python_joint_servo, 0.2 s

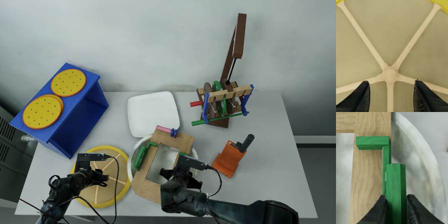R joints 68 98 -64 -41 66 109, 232 -50 131, 55 -20 -81, -35 -94 -1, 15. L joints 1 66 -26 -10 28 9, 236 286 88, 43 -2 -90, -4 -100 0, 35. Camera -2 -11 944, 51 2 -86, 0 -100 -2
right.servo_j([1.194, 1.712, -1.121, -0.715, 1.153, 1.900])
right.gripper.move(0.015)
left.servo_j([0.019, 1.151, -0.450, -0.170, 0.487, 0.165])
left.gripper.move(0.035)

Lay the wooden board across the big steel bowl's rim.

right.servo_j([1.193, 1.712, -1.122, -0.708, 1.155, 1.898])
right.gripper.move(0.000)
left.servo_j([0.008, 1.158, -0.459, -0.169, 0.489, 0.165])
left.gripper.move(0.036)
